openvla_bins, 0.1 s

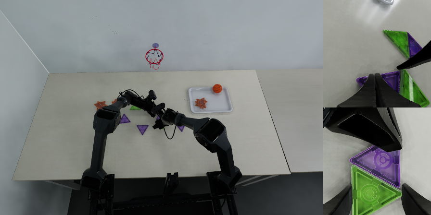R 16 83 1111, -10 19 98, 85 -50 19, 59. L -6 27 1141, 81 37 46, 22 54 -81, 0. Camera 1024, 2 -49 -87

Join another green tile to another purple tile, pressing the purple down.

128 128 128 128 128 128 135 128 128 128 128 128 128 0
